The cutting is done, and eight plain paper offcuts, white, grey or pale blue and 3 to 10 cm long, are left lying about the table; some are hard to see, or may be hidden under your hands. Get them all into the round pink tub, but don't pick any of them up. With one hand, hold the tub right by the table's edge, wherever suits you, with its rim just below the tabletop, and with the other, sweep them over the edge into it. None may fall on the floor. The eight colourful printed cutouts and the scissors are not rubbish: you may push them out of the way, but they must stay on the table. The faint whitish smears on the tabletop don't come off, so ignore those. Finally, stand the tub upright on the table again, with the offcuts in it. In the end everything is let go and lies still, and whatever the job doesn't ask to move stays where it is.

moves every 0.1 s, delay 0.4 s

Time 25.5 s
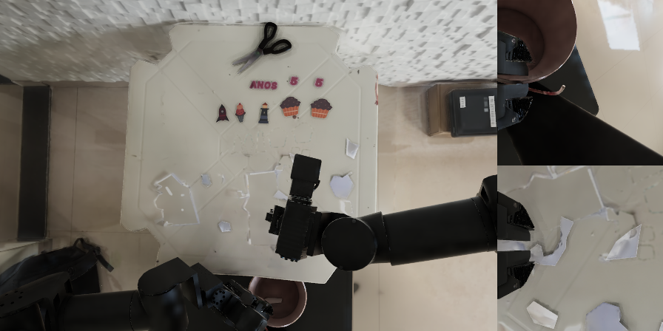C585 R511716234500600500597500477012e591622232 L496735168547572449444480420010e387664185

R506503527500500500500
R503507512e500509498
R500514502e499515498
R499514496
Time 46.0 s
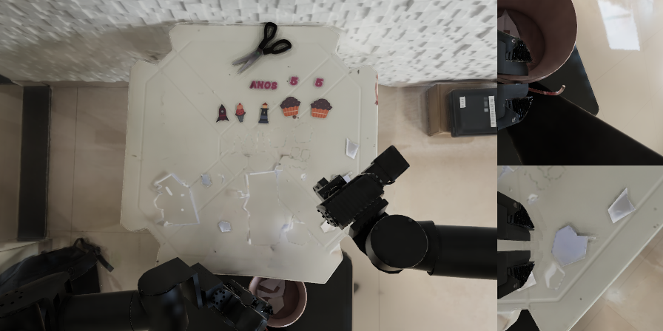C585 R534715245500600500560500420012e608629216 L496735168547572449444480420010e387664185

hold
hold
hold
hold
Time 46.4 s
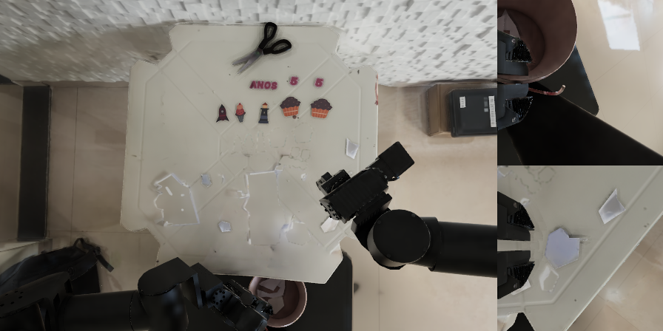C585 R534715246500600500558500418012e608629216 L496735168547572449444480420010e387664185

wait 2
R512502508500500500512
R525504517500500500512
R530504521501501499509
R527504520
R523504517e509503486
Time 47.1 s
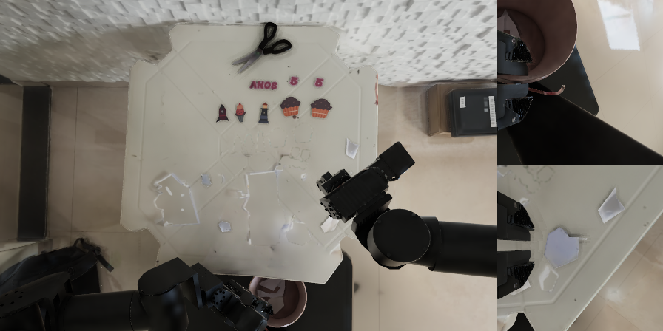C585 R536716247499600499558500419014e609628215 L496735168547572449444480420010e387664185

R521503515e507504488
R516503511
R513502509
R507505505
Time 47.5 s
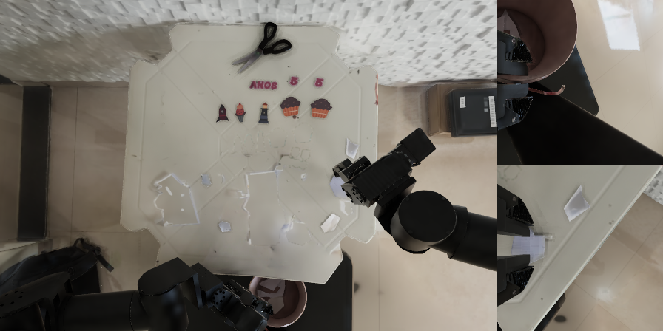C585 R547717255500600500558500418023e613627210 L496735168547572449444480420010e387664185

R502507503
R499508500
R498508499
R499508499e499509498
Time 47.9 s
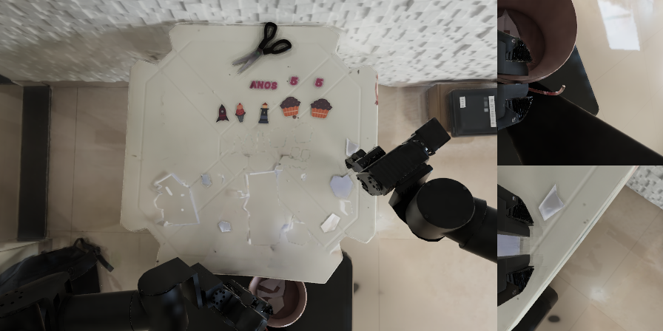C585 R553719258500600500557500418023e615627207 L496735168547572449444480420010e387664185

R499507499e499509497
R498505498
R497503500
R498502500
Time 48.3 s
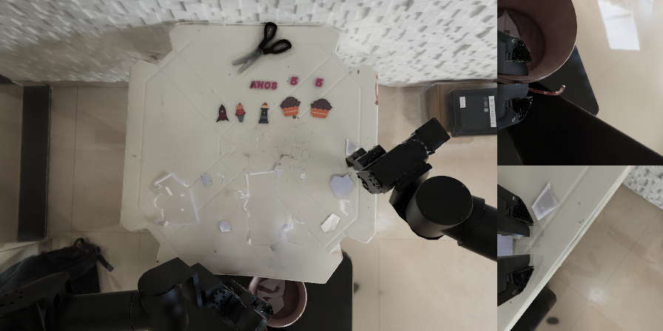C585 R553722258501600500557500418023e615629207 L496735168547572449444480420010e387664185

R498502500
R499502499
R499502499
R499502499
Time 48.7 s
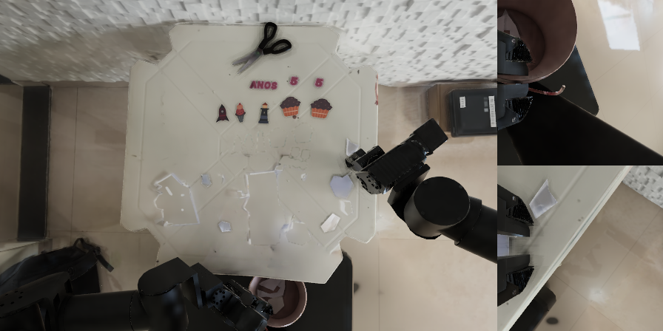C585 R553723258500600500557500418023e614630207 L496735168547572449444480420010e387664185

R499502499
R499502499
R499502499
R499502499
R499502499
R499502499
R499502499
R499502499
R499502499
R499502499
R498501498
R497500497
R493501495
R491501494
R489501491499500501500
R488501490499502500500
R486500489500503500500
R484500487500502501500
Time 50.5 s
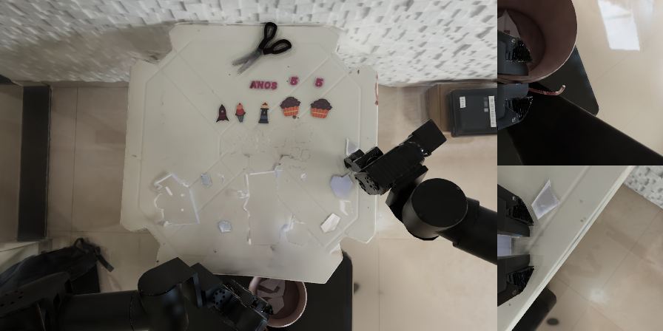C585 R551723257500600501557500418023e614631207 L496735168547572449444480420010e387664185

R484501487499500500500
R483501489499498500500
R483500490500496500500
R484500489500495500500
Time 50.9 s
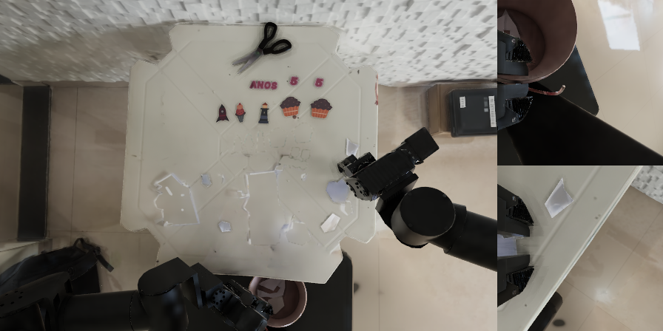C585 R547723254500600500553500415023e612633208 L496735168547572449444480420010e387664185

R483500489499494500500
R484501490500493500500
R484501490500493500500
R484500488499492500500
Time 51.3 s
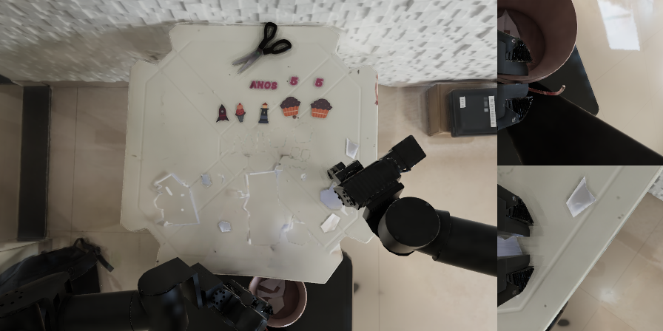C585 R541723250500600500556500417023e610634211 L496735168547572449444480420010e387664185

R484500488499491500500
R485500489500491500500
R485500489500491500500
R485500488500491500500
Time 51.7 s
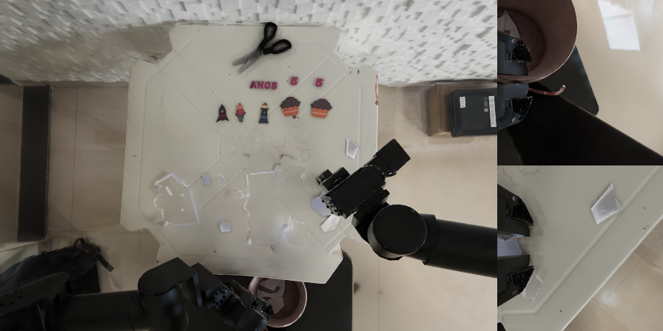C585 R534723246500600500564500423023e607636213 L496735168547572449444480420010e387664185

R485500488500491500500e492494511
R486500487499491500500e492492512
R487500487499491500500
R487500487500491500500
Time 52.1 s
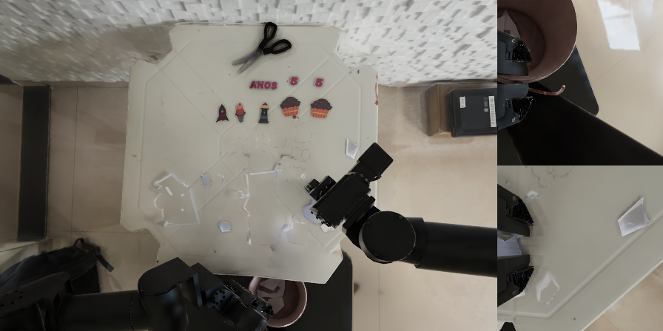C585 R529723243500600501572500430023e605636216 L496735168547572449444480420010e387664185

R487500486500491500500
R488500485500491500500
R489500485500491500500e491493511
R489500485499491500500e490491512
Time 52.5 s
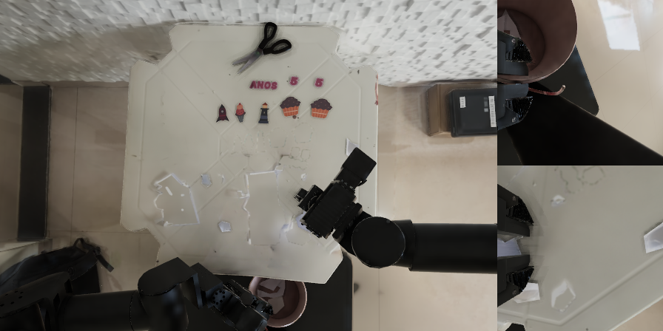C585 R524723239500600500579500439023e602635219 L496735168547572449444480420010e387664185

R490500485500492500500
R490500485500492500500
R490500484500492500500
R491500484500493500500
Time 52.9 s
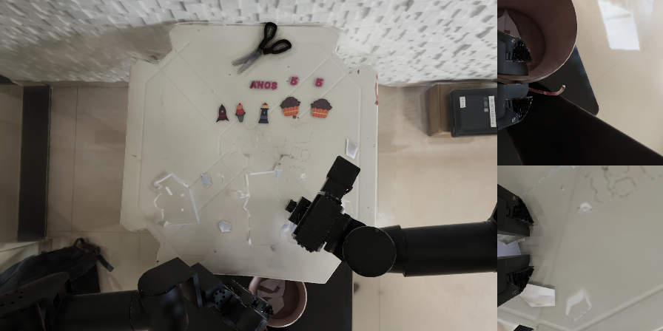C585 R519723233500600500586500449023e599634222 L496735168547572449444480420010e387664185

R492500483499493500500e488494511
R492500483499494499500e487493512
R500500500500500500500
R500500500500500500500
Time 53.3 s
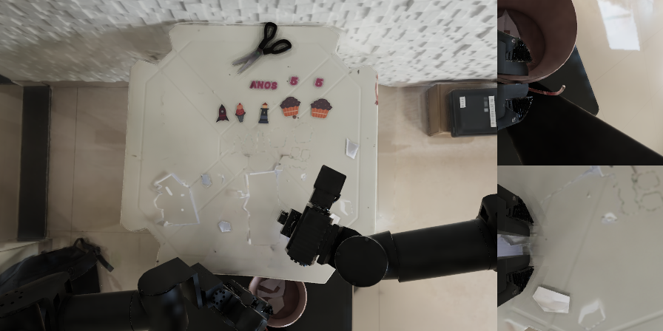C585 R515723228500600500591501458023e596633225 L496735168547572449444480420010e387664185

R501501503
R497500496
hold
Re501505497
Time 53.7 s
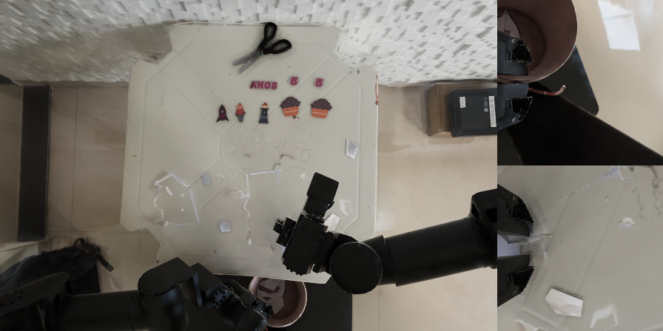C585 R515723227500600500591500458023e594632227 L496735168547572449444480420010e387664185

Re501505497
hold
R503497504
R506495508500502499500
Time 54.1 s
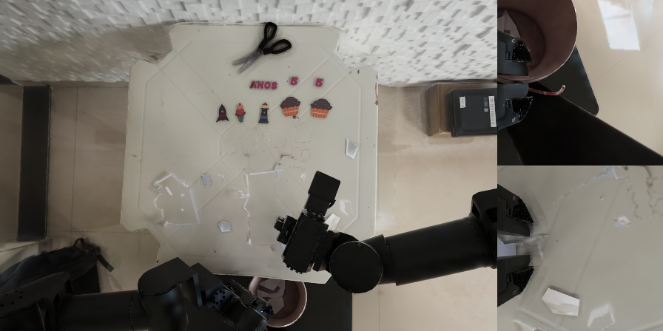C585 R514723226500600500591500459023e594632227 L496735168547572449444480420010e387664185

R504496508
R501498504
hold
hold
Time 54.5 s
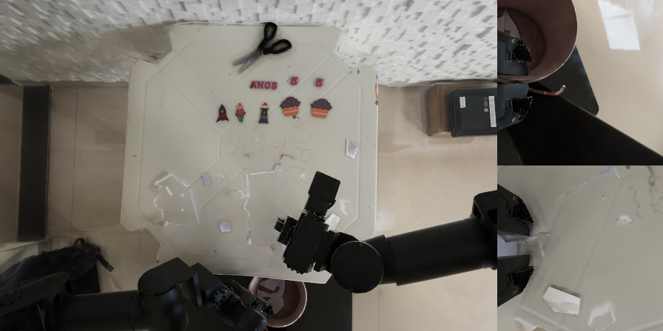C585 R516722227500600499591499458023e595632226 L496735168547572449444480420010e387664185

hold
hold
hold
R500502500
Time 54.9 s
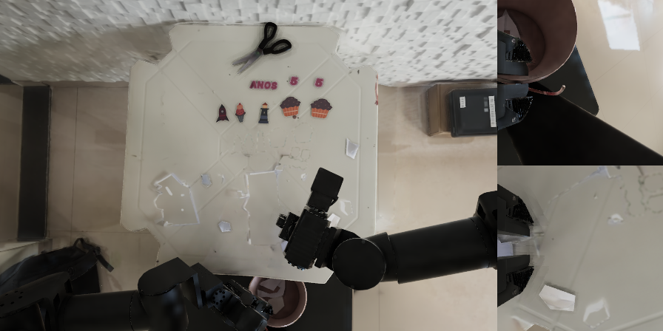C585 R516722228501600500590499457023e596632226 L496735168547572449444480420010e387664185

R500504501
R500504499500499501500
R499503497
R498502494500498500500e494493506
R495501491500496500500e491492509
R495500488500495500500
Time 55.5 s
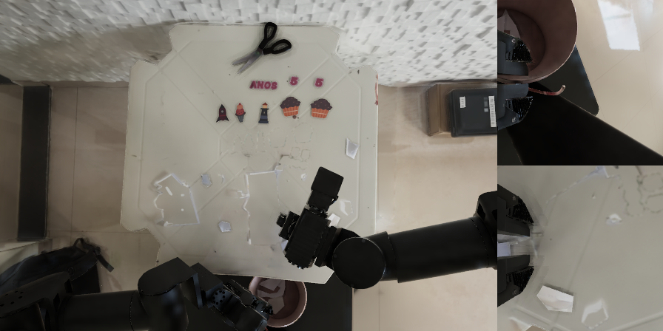C585 R516722228500600500591500458023e595632226 L496735168547572449444480420010e387664185

R494500487500496500500
R493500485500495500500
R493500483499495500500
R494501482499495500500
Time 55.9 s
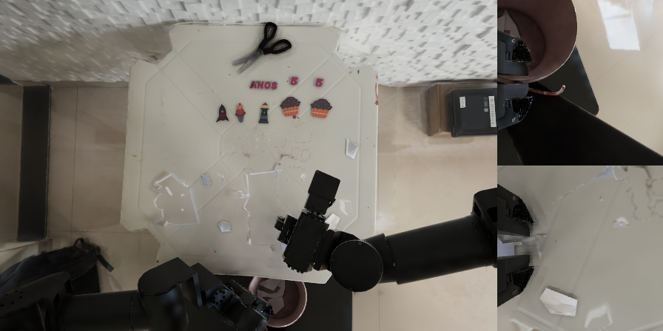C585 R514723226500600500592500461023e594631228 L496735168547572449444480420010e387664185

R493501483500495500500e486497509
R494500481500496500500e484497510
R500500500500500500500
R500500500
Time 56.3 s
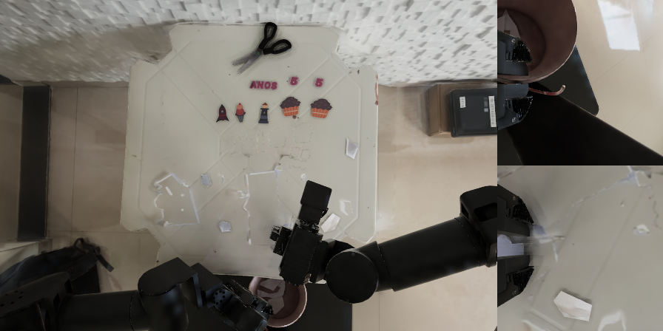C585 R512723220499600500594501467023e591631230 L496735168547572449444480420010e387664185

R501499505
hold
hold
hold
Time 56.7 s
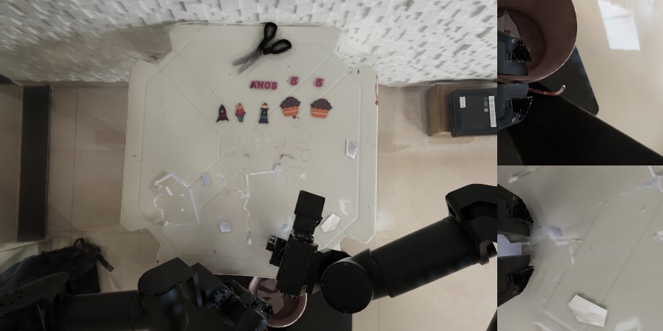C585 R511723218499600501595501468023e588631231 L496735168547572449444480420010e387664185

hold
hold
R502498503
R503496506500501499500
R503496507
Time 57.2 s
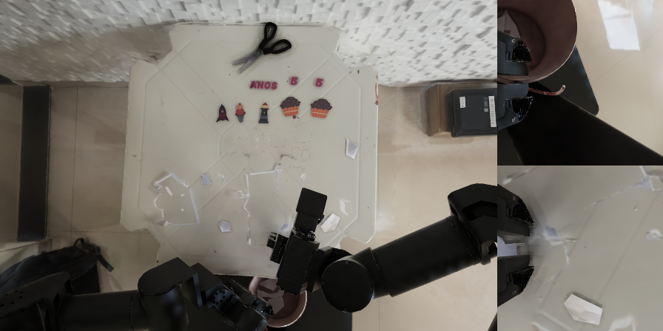C585 R511723218499600501595501468023e589630231 L496735168547572449444480420010e387664185

R501498504
R501500502
hold
hold
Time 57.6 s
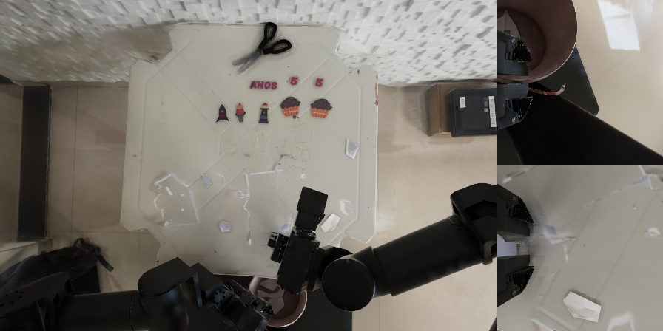C585 R511722219500600500595500468023e589630231 L496735168547572449444480420010e387664185

hold
R500501503
R500503504
R500503502
R500502498
R498501494499499500500
R496501491499497500500e492497505
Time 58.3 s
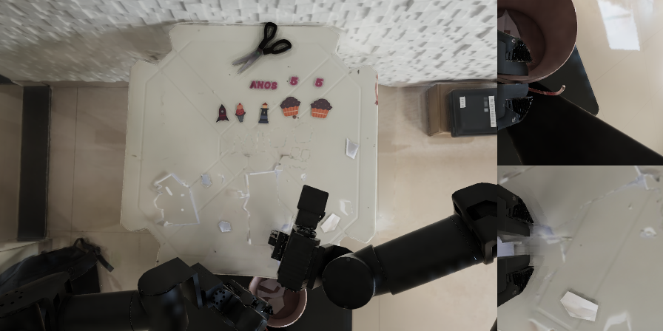C585 R511722220500600501594500467023e589630231 L496735168547572449444480420010e387664185

R495500489500497500500e490497506
R496500489500497500500
R496500486
R496500485500498500500
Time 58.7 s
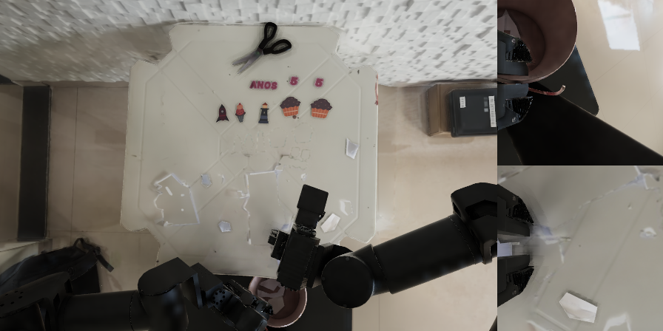C585 R511723218500600500595500469023e588630232 L496735168547572449444480420010e387664185

R495500483500497500500
R496501482
R496501483
R496500482e485502506
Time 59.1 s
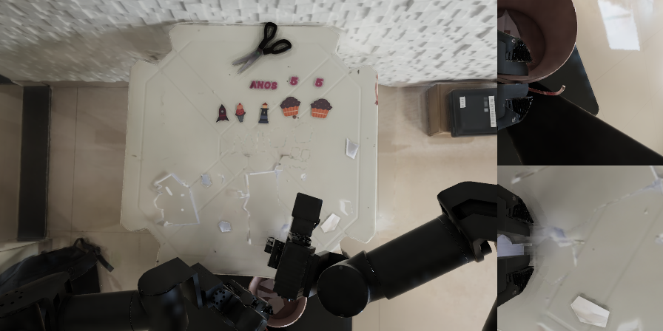C585 R509723214500600501596500471023e584631234 L496735168547572449444480420010e387664185

R496500482e483502506
R496500484
R496500484
R496500482
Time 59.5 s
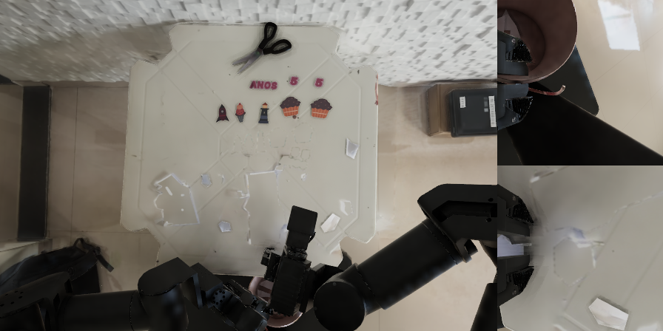C585 R507723208500600500596500472023e579632235 L496735168547572449444480420010e387664185

R496500482
R496501483
R496501480493499501500
R495500477488499503500
